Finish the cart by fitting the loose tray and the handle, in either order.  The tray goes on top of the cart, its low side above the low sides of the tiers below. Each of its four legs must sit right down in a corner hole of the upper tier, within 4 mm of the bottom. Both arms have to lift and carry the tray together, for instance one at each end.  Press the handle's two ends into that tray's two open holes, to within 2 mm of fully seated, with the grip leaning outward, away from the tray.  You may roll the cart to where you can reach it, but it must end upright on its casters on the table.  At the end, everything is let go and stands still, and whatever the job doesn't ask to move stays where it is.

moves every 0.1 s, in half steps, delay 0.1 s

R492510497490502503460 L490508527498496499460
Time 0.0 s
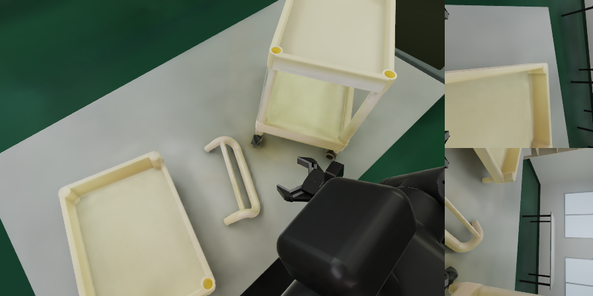C560 R544694345424525560562500579107e645652256 L410696255474557578594498533106e499688189

R486520495481504506460 L478518553496494499460
R482522494478506509460e514512531 L477518570497496500460
R482520494478506509460e522512544 L476520569497494500472
R480526487478502506472 L476520569496494499484
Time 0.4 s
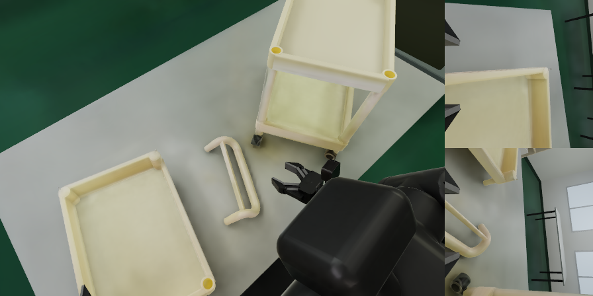C560 R542698344425529559565513575060e646654258 L405700264470559575593499538061e494689194

R482524491478504506484 L477518570497494498493e462502534
R483524492478506509495e509516532 L476518569497494500500e464500535
R482524494478506509500e515516544 L477520568497496500500
R480526490478502506500 L477520568497496498500
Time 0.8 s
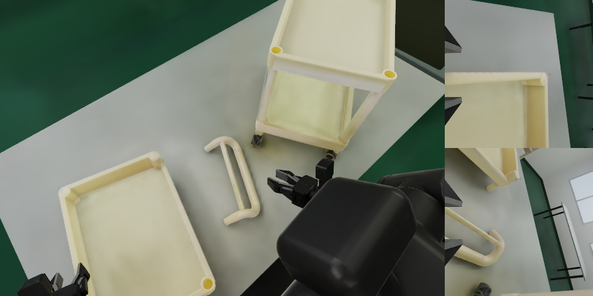C560 R539703342426535557566529569037e647657263 L400704277466561572590500543050e488690201

R476530489474506505500 L486510542
R473534490470510507500e489530522 L497500518
R470536490468510509500e490532530
R468538489468508506500
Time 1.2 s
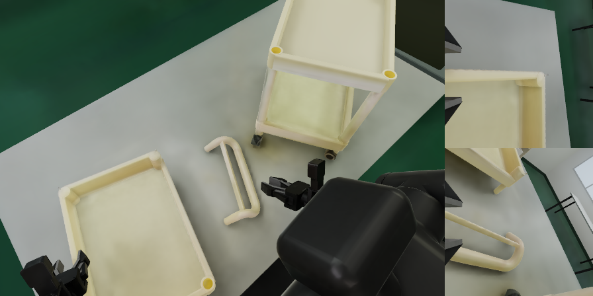C560 R534710340427543553568546557037e645662267 L397706284466562571590500544050e484690207

R468538489466508505500
R467534490468510506500e478536523
R470532493471510506500e484532531 Le497496488
R473528492476506505500 Le495496486
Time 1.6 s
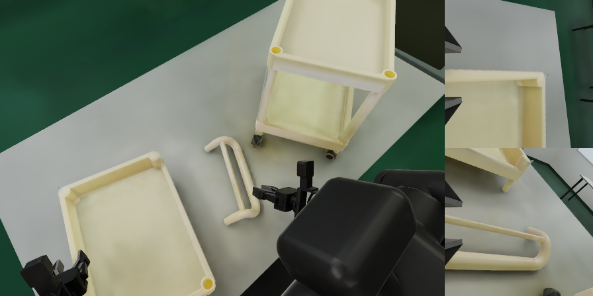C560 R528718338429553546570560539037e641669270 L397706285466562571590499544050e484690207

R478524496480506503500
R487514498489504502500e498512526
R490510497492502501500e506508532
R489512494490502500500
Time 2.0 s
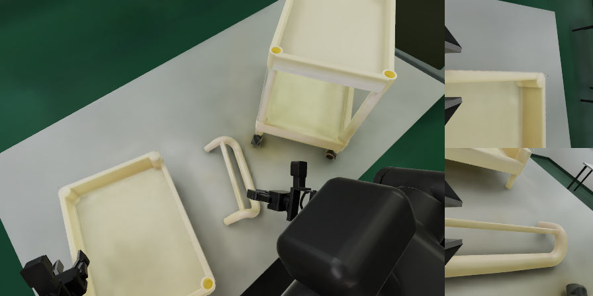C560 R525722337429557542570566528037e638673274 L397706284465562571590500544050e483690206

R488512496489502502500
R490510497490502503500e498508519
R493510500494502501500e502506524
R492508497494502501500
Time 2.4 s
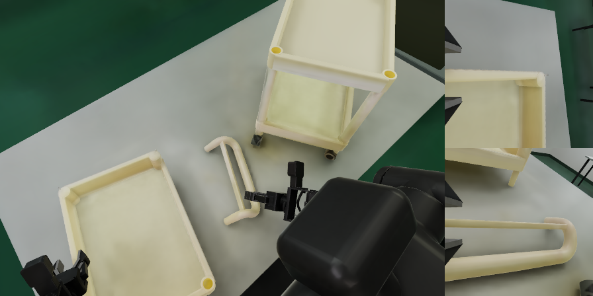C560 R523724336430559540570568522037e638674277 L397706284466562571590500544050e483690205

R492508497493502500500
R494508498493502500500
R494504498e502504517 Le496496489
Re505500516 Le496496489
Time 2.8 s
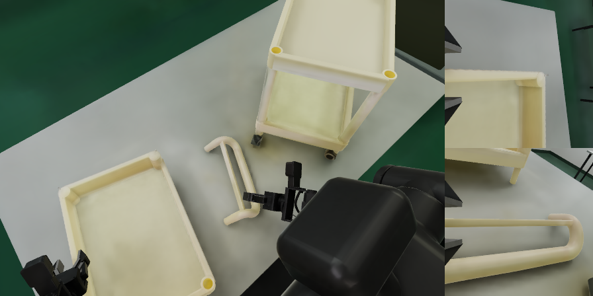C560 R522726335430560538570569518037e637675279 L397706285466562571590499544050e483689205

hold
hold
hold
hold
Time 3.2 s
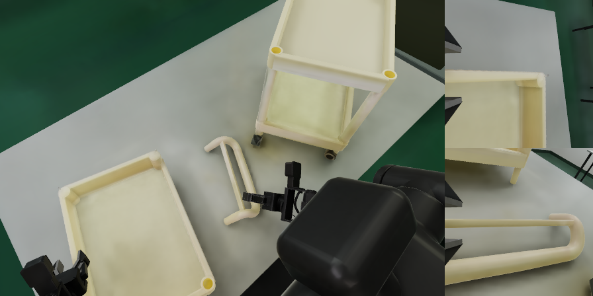C560 R522726335430561538570569518037e638675280 L397706284466562570590500544050e482689204

hold
hold
hold
R484516501 L500520500
